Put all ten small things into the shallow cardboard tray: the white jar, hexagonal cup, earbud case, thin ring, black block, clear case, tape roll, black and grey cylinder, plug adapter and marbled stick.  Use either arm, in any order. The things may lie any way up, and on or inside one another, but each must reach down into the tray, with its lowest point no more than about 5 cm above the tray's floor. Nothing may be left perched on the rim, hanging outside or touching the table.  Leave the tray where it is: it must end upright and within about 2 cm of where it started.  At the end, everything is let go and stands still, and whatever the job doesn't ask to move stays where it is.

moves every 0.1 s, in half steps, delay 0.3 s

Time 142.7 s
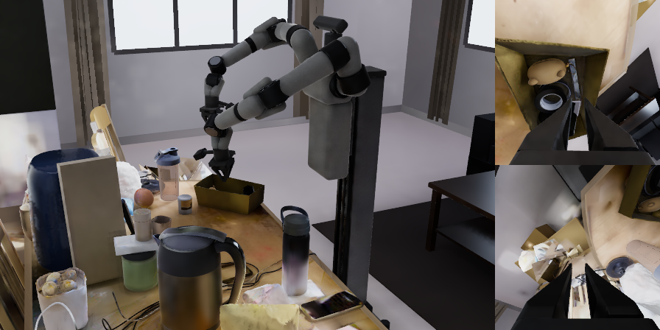C521 R464667787500600499464499407021e530571816 L478697729511597523539474589021e519604675

L502510505494492494500
L500508506495490496500
L502506507495492496500
L499500504497496497500
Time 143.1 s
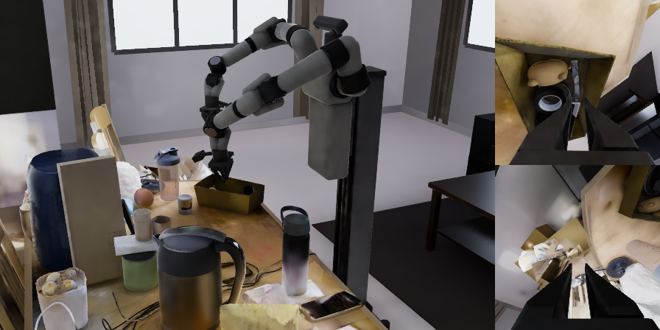C521 R464667787500600499464499407021e530571816 L478699730512597520532477592021e518602681

L499496502
L504498501
L504498499
L504498499
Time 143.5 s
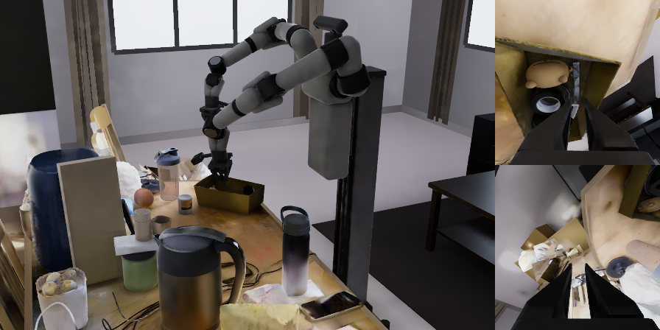C521 R464667787500600499464499407021e530571816 L477701731512598518528479594021e518602686

L506498500
L504498501
hold
hold
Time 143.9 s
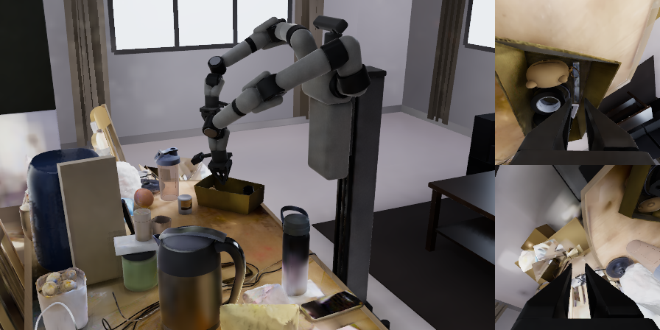C521 R464667787500600499464499407021e530571816 L477701731513597518528479594021e518602687

hold
L505516498499498497500
L510530497
L511526500
L508524503
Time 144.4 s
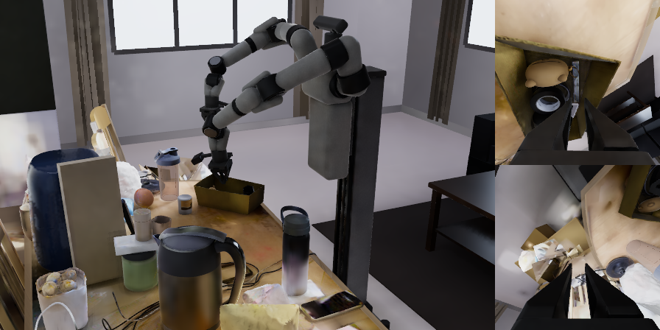C521 R464667787500600499464499407021e530571816 L477701731513597518527479594021e518602687

L501524504
L500528506
L499518508
L500514506
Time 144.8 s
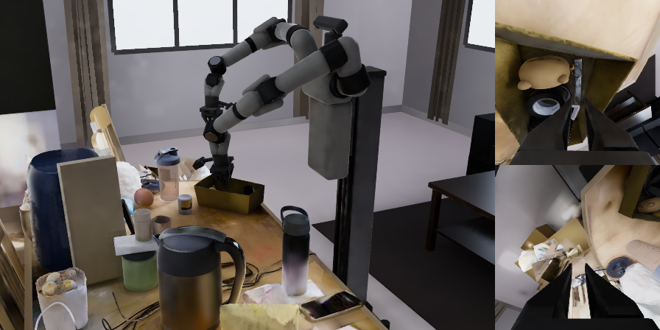C521 R464667787500600499464499407021e530571816 L479705730515597517526479594021e519605687

L498514506
L499516504
L500516506
L498512506
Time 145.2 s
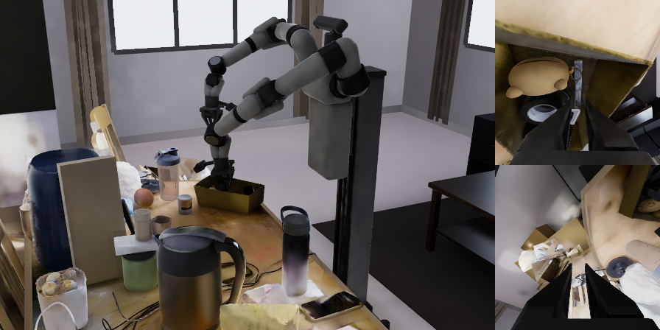C521 R464667787500600499464499407021e530571816 L480708731515597517526479594021e519607689

L498510506
L499512504
L499510504
L497506503
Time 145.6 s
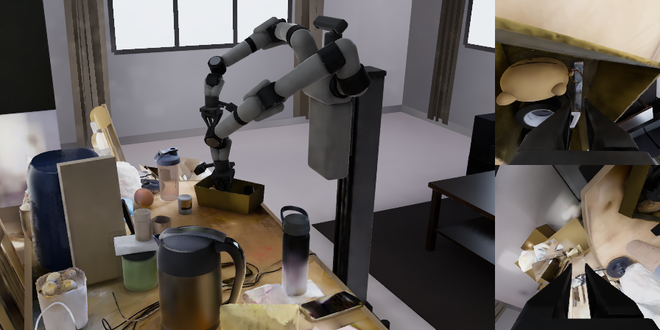C521 R464667787500600499464499407021e530571816 L480710731515597517526479594021e519609690

L495504502
L497504503
L497504503
L497504503
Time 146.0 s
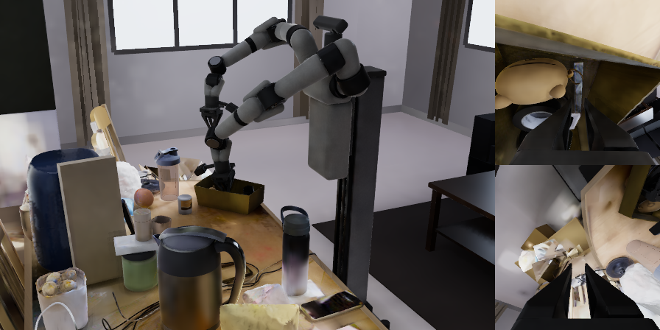C521 R464667787500600499464499407021e530571816 L480711731515597517526479594021e519609690

hold
hold
hold
hold
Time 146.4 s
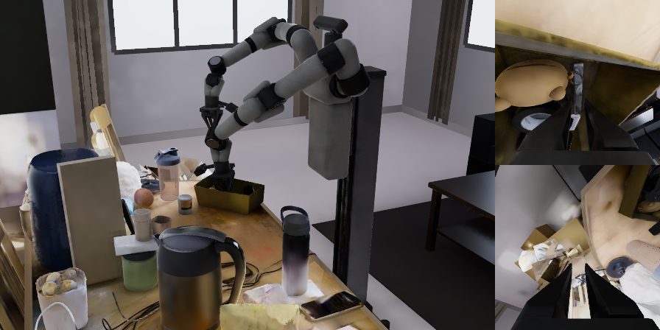C521 R464667787500600499464499407021e530571816 L480711731515597517526479594021e519610690

L502508501
L501516503501498503500
L503518503
L504514501501500503500
L503510499
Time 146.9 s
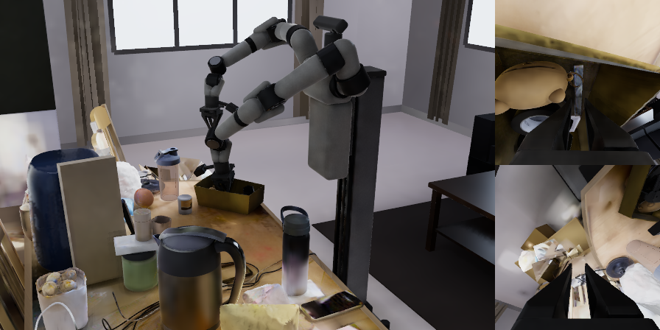C521 R464667787500600499464499407021e530571816 L480712732514597518526479594021e519610690

L503508497
L506506500
L504504499
L503502497500500500479
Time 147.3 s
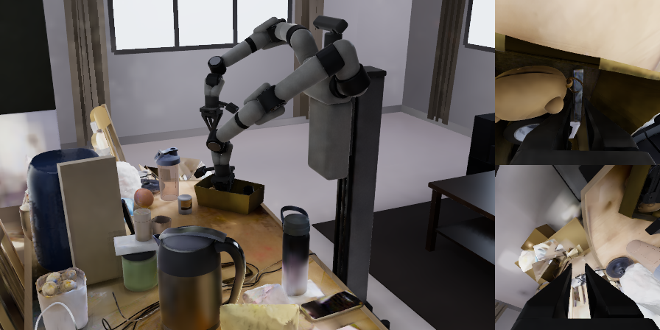C521 R464667787500600499464499407021e530571816 L479715732511598519526479594021e520612690

L501502496498500499479
L503502497498500499488
L503502497498500499488
L503502497499500497488
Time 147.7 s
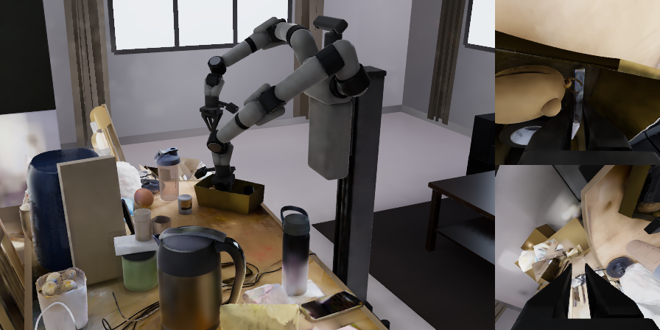C521 R464667787500600499464499407021e530571816 L480715733511597519526479594013e520612690

L501496496
L502490494
L499478496
L496470492
L491456488e496468477
L490446488
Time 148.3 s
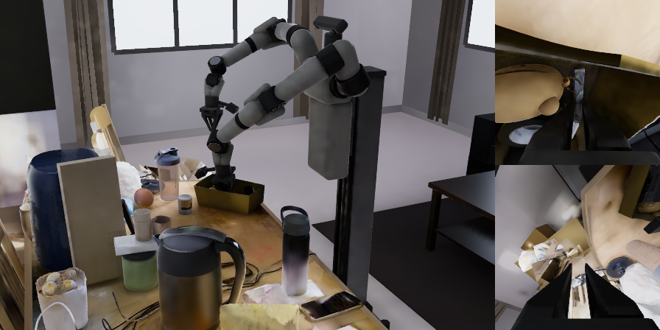C521 R464667787500600499464499407021e530571816 L480714733512597519526478594013e519611690

L487430489
L488420487
L488426487501504503490
L490456488
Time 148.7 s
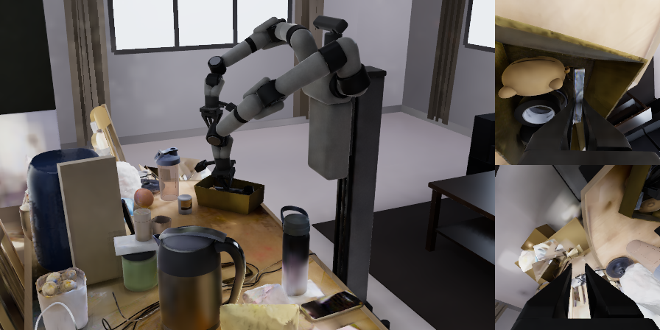C521 R464667787500600499464499407021e530571816 L480706732513597520526478594013e519605686

L495484492
L498494499
L501494504
L499494504
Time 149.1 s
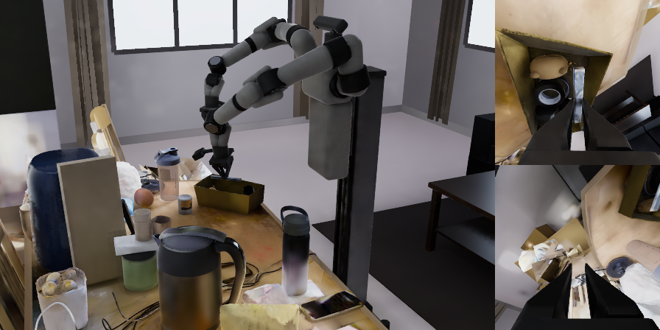C521 R464667787500600499464499407021e530571816 L478696730512597520528477593013e519597683

L499494504
L501494504
hold
hold
hold
